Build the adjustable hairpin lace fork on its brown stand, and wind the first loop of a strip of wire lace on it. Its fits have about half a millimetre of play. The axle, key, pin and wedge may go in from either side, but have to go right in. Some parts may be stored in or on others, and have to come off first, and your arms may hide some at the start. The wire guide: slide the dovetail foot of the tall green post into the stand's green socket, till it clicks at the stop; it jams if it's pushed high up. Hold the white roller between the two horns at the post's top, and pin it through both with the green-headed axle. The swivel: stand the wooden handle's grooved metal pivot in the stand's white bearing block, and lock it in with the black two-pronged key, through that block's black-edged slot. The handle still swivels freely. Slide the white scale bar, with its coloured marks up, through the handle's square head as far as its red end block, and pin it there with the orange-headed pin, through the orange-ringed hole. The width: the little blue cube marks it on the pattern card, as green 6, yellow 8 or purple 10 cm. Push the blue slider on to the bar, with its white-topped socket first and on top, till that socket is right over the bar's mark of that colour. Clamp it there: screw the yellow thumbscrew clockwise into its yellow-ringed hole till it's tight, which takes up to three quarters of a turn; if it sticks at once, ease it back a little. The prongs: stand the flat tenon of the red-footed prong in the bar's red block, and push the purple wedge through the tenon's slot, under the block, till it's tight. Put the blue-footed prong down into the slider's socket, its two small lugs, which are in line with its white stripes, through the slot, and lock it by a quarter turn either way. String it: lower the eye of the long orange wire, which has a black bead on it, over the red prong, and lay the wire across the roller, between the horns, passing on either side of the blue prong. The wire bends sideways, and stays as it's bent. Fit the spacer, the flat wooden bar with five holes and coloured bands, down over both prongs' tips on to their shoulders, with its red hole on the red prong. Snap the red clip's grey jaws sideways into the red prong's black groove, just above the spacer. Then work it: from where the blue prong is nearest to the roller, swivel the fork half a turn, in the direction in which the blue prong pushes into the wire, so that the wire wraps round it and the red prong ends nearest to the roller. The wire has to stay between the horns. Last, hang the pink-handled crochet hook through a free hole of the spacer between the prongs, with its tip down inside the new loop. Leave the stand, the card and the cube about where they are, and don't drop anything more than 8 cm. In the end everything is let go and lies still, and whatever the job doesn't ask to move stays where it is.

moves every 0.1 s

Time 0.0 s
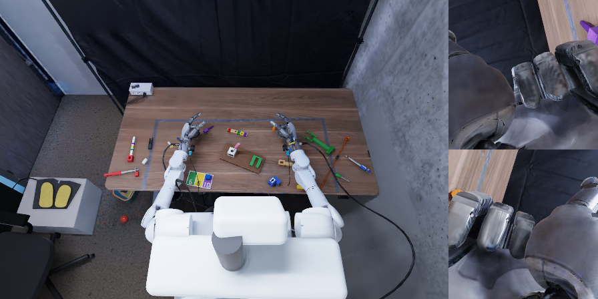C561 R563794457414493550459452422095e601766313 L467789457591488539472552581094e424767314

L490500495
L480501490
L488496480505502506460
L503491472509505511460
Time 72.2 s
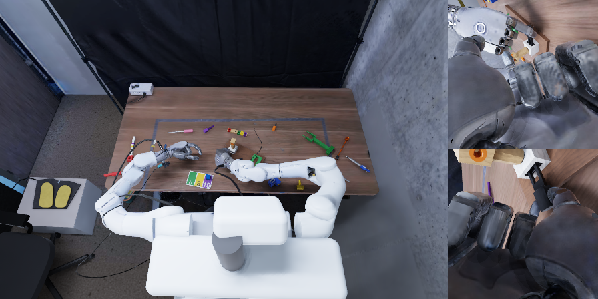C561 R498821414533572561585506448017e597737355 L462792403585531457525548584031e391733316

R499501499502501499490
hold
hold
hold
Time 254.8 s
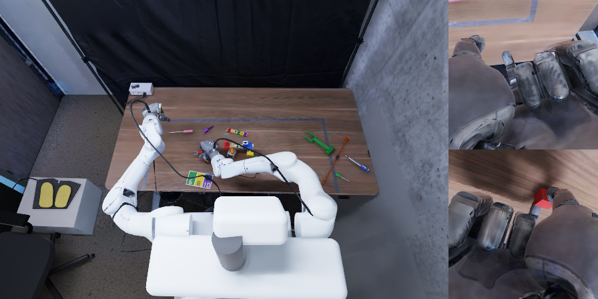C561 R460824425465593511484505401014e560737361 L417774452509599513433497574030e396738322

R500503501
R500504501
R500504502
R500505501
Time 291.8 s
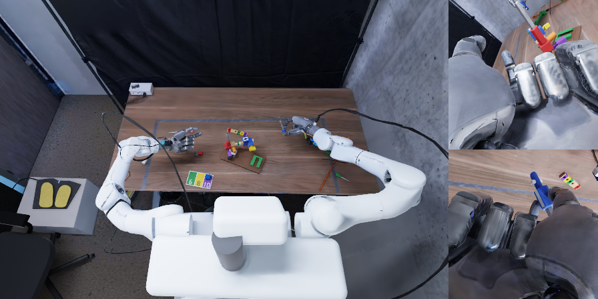C561 R572780432451587506474492404017e638691322 L463772428592463512538593497028e393731323

R465494499504496508490e495495516
R468497498504497508490
R467497498504497508490
R464497496504496508490
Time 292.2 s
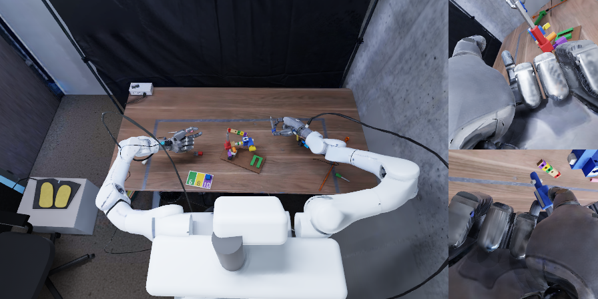C561 R558779431440580508479494402017e636690328 L463772428592463512538593497028e393731323

R465496497504496508490
R465498496504497509490
R465499495504497509490e490504521
R466500493503496508490e490505521
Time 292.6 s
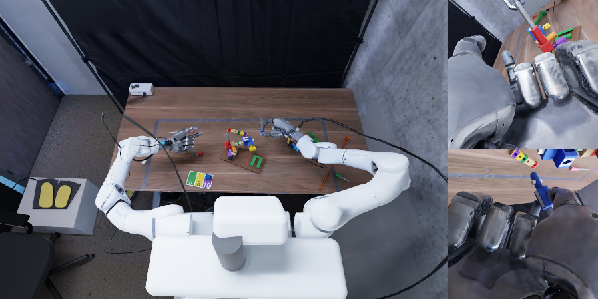C561 R543777429430571509485498401017e633693335 L463772428592463512538593497029e393731323

R468502492503496507490
R470503493504497507490
R473502493503498507490
R479502494502498505490
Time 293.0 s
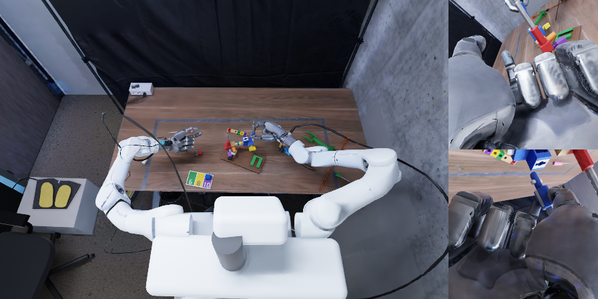C561 R532778426423563509489500401017e630697341 L463772428592463512538593497029e393731323

R485504495502498504490
R488505497502499503490
R491506497502500502490
R492504497502499502490
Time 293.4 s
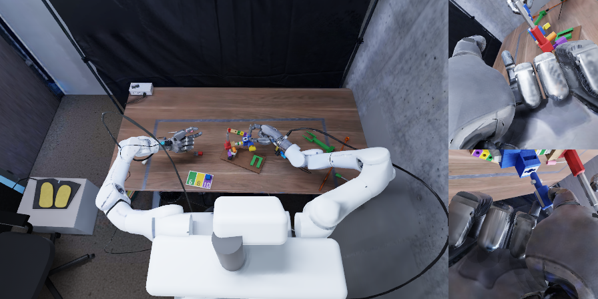C561 R527780424420560509490502401017e627700344 L463772428592463512538593497029e393731323

R493503498
R494503500501500501490
R493502499501500502490
R494502499
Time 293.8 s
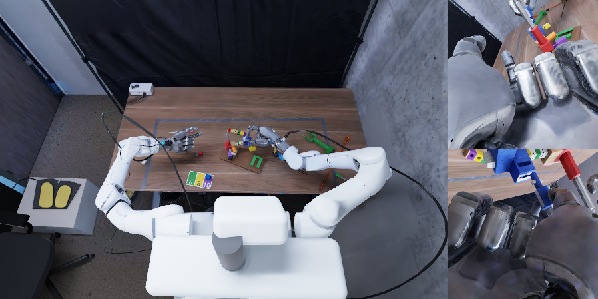C561 R525781423419558509491502400017e626702345 L463772428592463512538593497029e393731323

R496502499501499501490
R498499501e501506498
R499499503e502505497
R500498503
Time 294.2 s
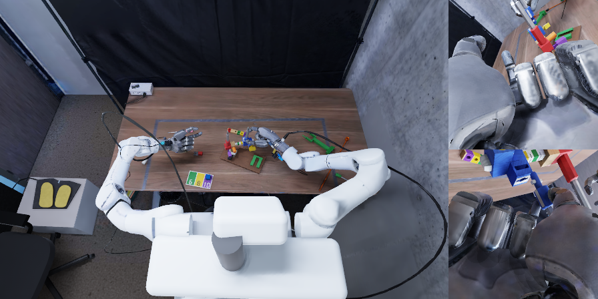C561 R524782422419557508492502400017e626704345 L463772428592463512538593497029e393731323

R500498502
R501498502
R501498502
R500498501
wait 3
Re506510490
